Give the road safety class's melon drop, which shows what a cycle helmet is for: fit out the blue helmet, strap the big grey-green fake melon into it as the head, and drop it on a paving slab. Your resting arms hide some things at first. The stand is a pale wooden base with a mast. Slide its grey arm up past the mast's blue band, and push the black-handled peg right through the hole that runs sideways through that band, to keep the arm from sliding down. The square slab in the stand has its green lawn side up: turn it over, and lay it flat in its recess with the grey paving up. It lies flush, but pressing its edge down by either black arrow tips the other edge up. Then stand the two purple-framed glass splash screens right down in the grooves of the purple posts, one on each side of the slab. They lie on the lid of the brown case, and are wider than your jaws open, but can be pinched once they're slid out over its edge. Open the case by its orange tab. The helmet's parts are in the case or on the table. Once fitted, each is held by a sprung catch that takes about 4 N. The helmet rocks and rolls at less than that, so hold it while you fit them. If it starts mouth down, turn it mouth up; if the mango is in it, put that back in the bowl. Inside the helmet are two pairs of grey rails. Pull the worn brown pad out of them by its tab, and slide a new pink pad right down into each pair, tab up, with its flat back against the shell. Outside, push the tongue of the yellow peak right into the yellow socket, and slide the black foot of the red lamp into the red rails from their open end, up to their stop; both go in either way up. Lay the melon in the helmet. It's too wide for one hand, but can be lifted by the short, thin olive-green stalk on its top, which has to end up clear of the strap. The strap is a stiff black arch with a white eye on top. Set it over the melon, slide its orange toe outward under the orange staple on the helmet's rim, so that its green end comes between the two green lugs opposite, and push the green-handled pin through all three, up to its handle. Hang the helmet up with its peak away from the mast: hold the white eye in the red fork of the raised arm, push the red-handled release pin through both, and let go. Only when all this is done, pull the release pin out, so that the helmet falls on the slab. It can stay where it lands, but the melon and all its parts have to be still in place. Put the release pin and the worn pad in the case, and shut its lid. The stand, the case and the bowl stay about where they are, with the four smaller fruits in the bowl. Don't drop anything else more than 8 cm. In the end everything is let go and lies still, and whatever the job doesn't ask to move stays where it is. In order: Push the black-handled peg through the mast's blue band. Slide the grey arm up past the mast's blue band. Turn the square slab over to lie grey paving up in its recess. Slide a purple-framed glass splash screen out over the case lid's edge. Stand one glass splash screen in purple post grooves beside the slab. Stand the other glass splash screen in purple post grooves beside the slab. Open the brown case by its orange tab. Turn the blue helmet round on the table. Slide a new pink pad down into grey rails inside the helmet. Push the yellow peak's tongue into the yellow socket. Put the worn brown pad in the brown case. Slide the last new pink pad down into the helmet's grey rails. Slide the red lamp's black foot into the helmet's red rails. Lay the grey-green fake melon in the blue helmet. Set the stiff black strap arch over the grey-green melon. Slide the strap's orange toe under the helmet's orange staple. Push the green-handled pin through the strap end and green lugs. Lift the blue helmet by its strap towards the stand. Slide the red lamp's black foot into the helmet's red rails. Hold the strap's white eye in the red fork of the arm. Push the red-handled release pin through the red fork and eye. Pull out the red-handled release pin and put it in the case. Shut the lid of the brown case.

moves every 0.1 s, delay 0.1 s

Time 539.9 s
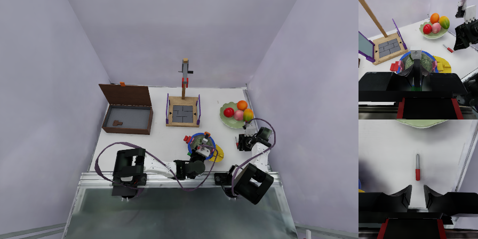C560 R602731336499587549600501502039 L534707328546515587588508452018

hold
hold
R500509503
R499516506
R499522507
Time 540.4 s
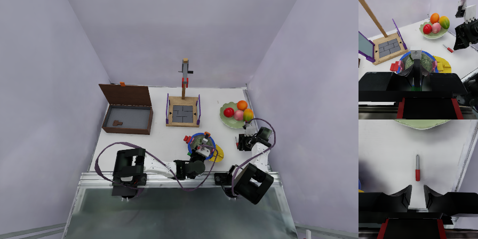C560 R602732336499587550600500502039 L534707328546515587588508452018

R499517506
R500513508
R501509509
R500511507
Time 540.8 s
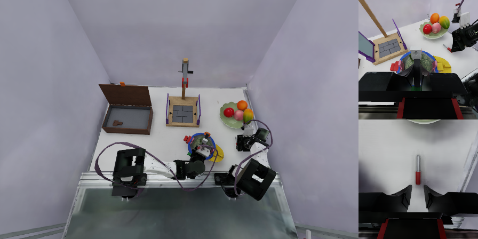C560 R602737337497587549600501503039 L534707328546515587588508452018

R500512505
R501511504
R501510504
R501510504
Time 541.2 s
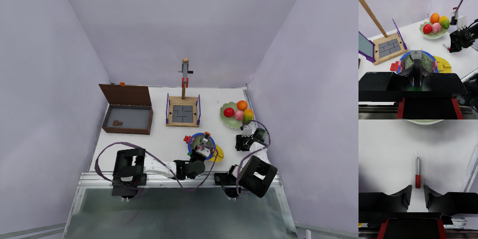C560 R601740339497587550600501503039 L534707328546515587588508452018

R500509503
R500507502
R500504501
R501502501
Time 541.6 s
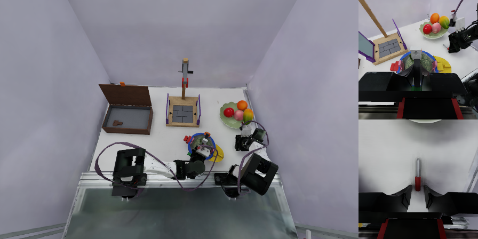C560 R601742340497586550600501503039 L534707328546515587588508452018

R500502500
R500503499
R500502499
R500502499
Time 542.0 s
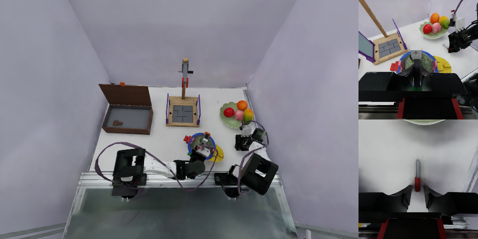C560 R602743340498586550600501503039 L534707328546515587588508452018

R500502498
hold
hold
R499500500500500500461
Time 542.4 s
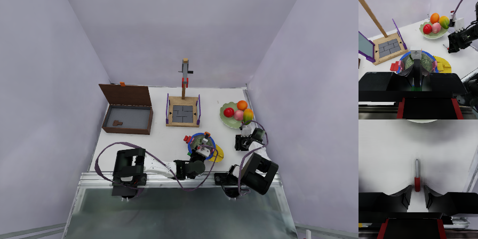C560 R602743340499587549600500501039 L534707328546515587588508452018

R499500500500499500461
R499500500500499500474
R500500500500499500485
R500500500500499500485
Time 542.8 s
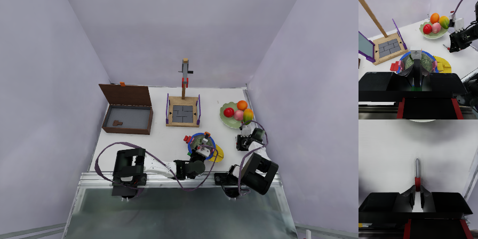C560 R602743340499587549600500501015 L534707328546515587588508452018

R500500500500499500485
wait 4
R500487500 L498486503
R500475500 L496471506500500499490
R500462500 L494458508
R501452503 L493446511
R494450505503496498490 L495442511501501495490
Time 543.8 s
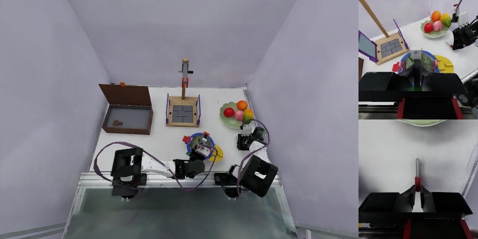C560 R602736341499587550600500502015 L531707329546519587586514452018

R485453503502492497490 L498437511501502491490
R479454503502489496490 L500437509501503489490
R482465501501491497490 L502443506501503489490
R486464502502491496490 L502445506502504488490
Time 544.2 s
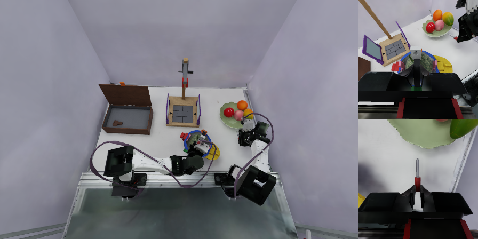C560 R598724343498585553600497509015 L529701331546521586585516450018

R486463502502491495490 L500447507502505488490
R483455505504489494490 L498446508502507488490
R487460506504491494490 L498449507502505488490
R488460505505492494490 L496453506502507488490
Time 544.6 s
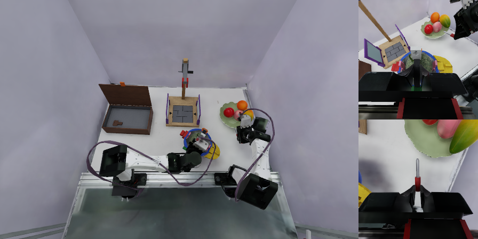C560 R593715345495583555598493520015 L528696332551521584583515446018

R487461503503491494490 L496459505502508489490
R484455505504489493490 L494462505501511490490
R489461505505492494490 L495463505502508490490
R489461504505492494490 L496461504502509490490
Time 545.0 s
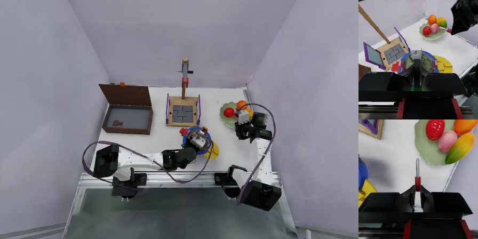C560 R588704347492581558595488530015 L526694334556522580579513440018

R488462502504492494490 L497460503502511489490
R484454505505489493490 L496460503502513489490
R489461505505492494490 L496460503503510488490
R490464505504492494490 L497459503503511488490
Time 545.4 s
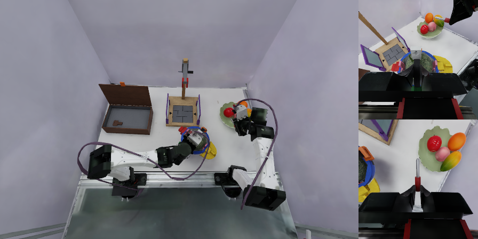C560 R584693350490578562590482538015 L523693335562525574574513434018

R489465503503492494490 L499459502503512487490
R485457505504489493490 L497458503503514487490
R489462504505492494490 L498457502504511487490
R489463505505492493490 L499455501504512487490
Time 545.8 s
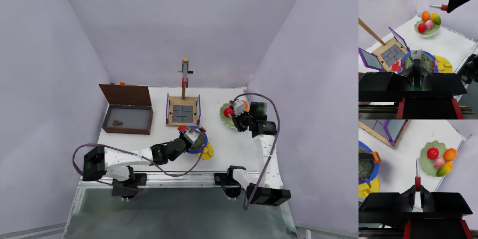C560 R579683352487576563585476547015 L520693336568527568568511428018

R488464505505491493490 L500454500505514486490
R484460508505489492490 L498454501505516486490
R481458514507487492490 L495453503505517486490
R480461517508485491490 L494451503505519486490
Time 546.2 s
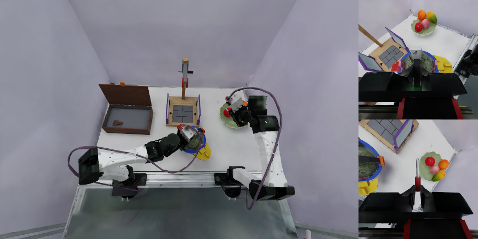C560 R574673355483574565578470555015 L517692338574529561561509421018

R484471515507488492490 L499451500506517486490
R483476519508487491490 L499451497507519486490
R481478523509485491490 L499451496507521486490
R484478521509487492490 L500452495507519486490
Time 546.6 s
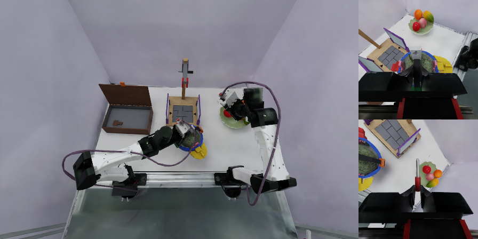C560 R566666362478572565565461565015 L512691340581531549551504414018

R482480528511486492490 L498450498508519486490
R479482533512485492490 L498449496509521486490
R480481532513486493490 L500448495509520486490
R477481537514485493490 L499446496510521485490
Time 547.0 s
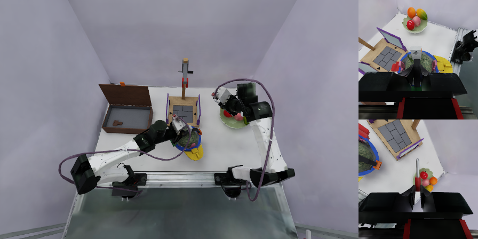C560 R561666369473572564551455573015 L508692342586533539541499409018

R476480538515484493490 L499442496511522485490
R478478534515485495490 L502440495511521484490
R475479537515484495490 L501438498512521485490
R473479539515482495490 L502436498513522485490
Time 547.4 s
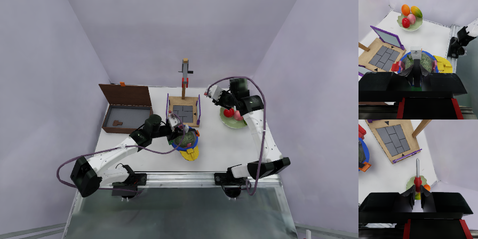C560 R556666377470571564539448576015 L504692343590533529532496406018

R474478535514484495490 L503438498513521485490
R471479537515482495490 L502443502512521486490
R471480537515481495490 L501449502511522488490
R474478532514483496490 L502452501511521489490
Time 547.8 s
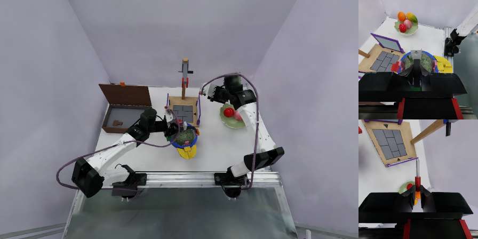C560 R550666387465568564524441577015 L502687345594528519522494403018

R473478532514483496490 L501453505511521489490
R471479529513484496490 L500454507511521489490
R472478522512487498490 L500455516511520489490
R474480515510491499490 L501457523511519490490
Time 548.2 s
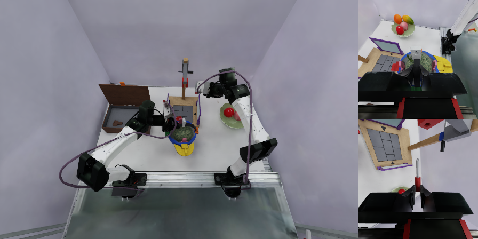C560 R543666397459566563509435575016 L500684351596526509512493401018

R480482507508495501490 L503460528511516490490
R483480504507497502490 L505462526510514491490
R487480504507499502490 L505464521510513491490
R491480505506500502490 L505465509509512491490
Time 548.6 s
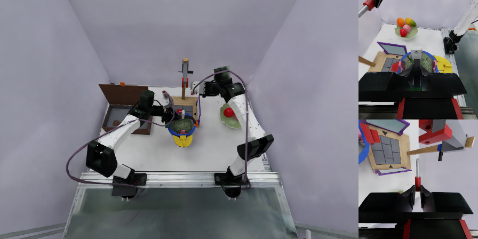C560 R538665399456565561503433574016 L500683363597525505507494400018

R495483505506500501490 L505464505509512491490
R498483505505501501490 L505464503509511491490
R499485504505501501490 L505462505508511491490
R499485504505501501490 L504463506509510491490
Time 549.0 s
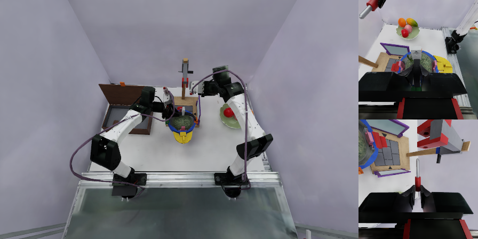C560 R536665399455565562503432573016 L501683368597525504505494400018

R499485503505501501490 L503464504508510491490
R499486503504501501490 L504465501508510491490
R499489502504501501490 L504465500508510491490
R499493501 L505464500508510491490
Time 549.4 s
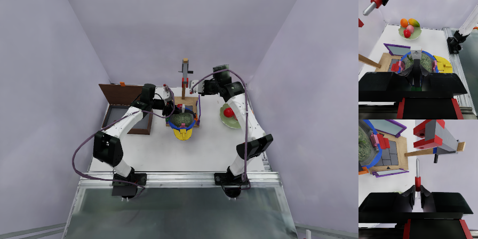C560 R536662400455563564503430571016 L501683372597525504506495400018

L504464499508510491490
L504463497508510491490
R501502499 L503463494508510491490
R501502499 L503464492508510491490
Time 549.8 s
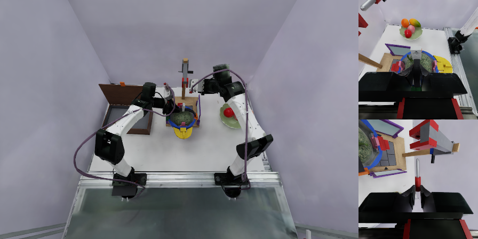C560 R536660400456561565504428570016 L501683374597525504506495400018

R501502498 L504464491508510491490
R501503498 L504464491508510491490
R501503498 L504464491508510491490
R501502498 L503466492507510491490
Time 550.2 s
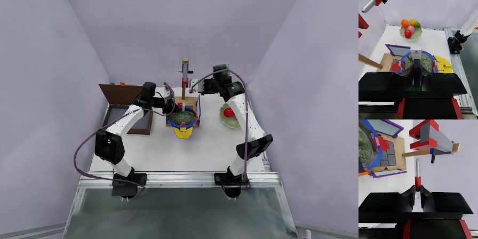C560 R536661400456562565503429570016 L501681375597523503504496400018

R500498499 L503473491506509493490
R500497499 L502483491504507495490
R501497499 L502492492502505496490
R501497499 L501496494501503498490
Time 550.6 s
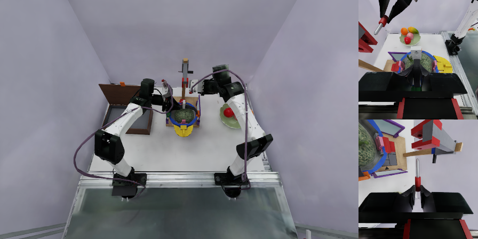C560 R536662400456562565504429570015 L502675373598518498498500400018

R500497499 L501498497
R500497499
R500497499
R500498499
